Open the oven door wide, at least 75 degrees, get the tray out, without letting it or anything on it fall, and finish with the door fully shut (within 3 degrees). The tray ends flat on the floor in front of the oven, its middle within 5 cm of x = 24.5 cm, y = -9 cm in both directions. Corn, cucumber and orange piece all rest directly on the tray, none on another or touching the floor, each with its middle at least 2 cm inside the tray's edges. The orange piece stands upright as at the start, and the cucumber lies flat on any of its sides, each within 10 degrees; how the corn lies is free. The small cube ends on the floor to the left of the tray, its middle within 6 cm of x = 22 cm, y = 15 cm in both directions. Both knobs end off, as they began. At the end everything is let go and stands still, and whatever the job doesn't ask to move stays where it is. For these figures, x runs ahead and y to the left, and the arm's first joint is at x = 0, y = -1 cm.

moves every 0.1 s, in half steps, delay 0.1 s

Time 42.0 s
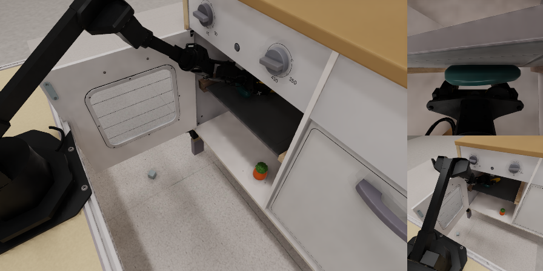C550 R544599377591538514485500599055

R518510495500502504500
R513508495
R504504500500502500500
R496500505
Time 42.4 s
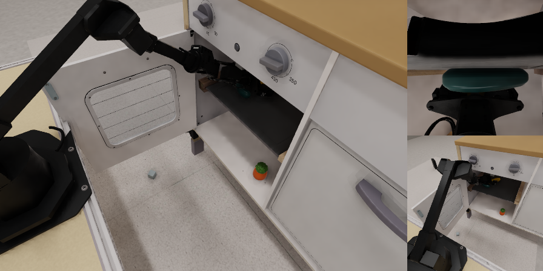C550 R546599377591539513486500599055

R497500502499500498495
R497502502500500500495
R499502498500500500492
R499500498500500500492
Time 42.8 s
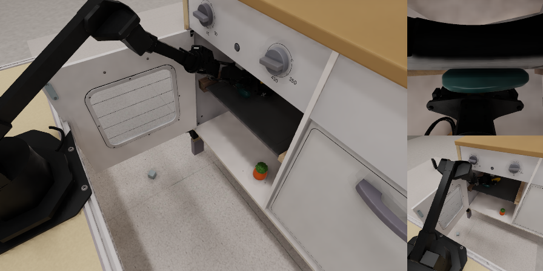C550 R546600376591539513486500599049

R500502500500500500492
R500498500500500500492
R500500500500500500492
R500500500500500500492
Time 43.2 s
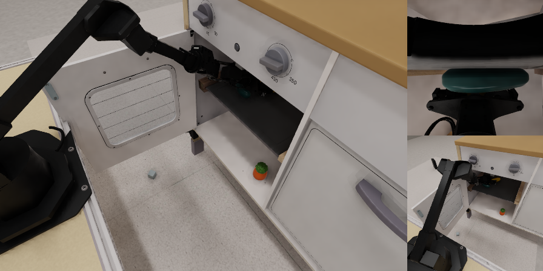C550 R546599377591539513486500599037

R502498499500500500492
R499500498500500500492
R500500500500500500492
R500500500500500500492
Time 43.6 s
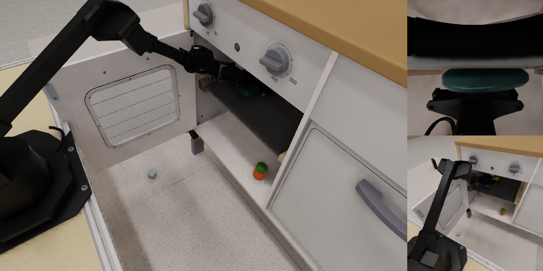C550 R546599377591539513486500599029

R500500500500500500495
R500500500500500500495
R500498500500500500506
hold
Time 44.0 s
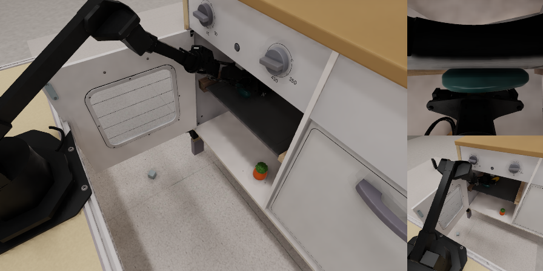C550 R546599377591539513486500599028

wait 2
R468476496495496499500
R434454489487490498500
R424458476484490500500
R431462475488490500500
R441472474491490500500
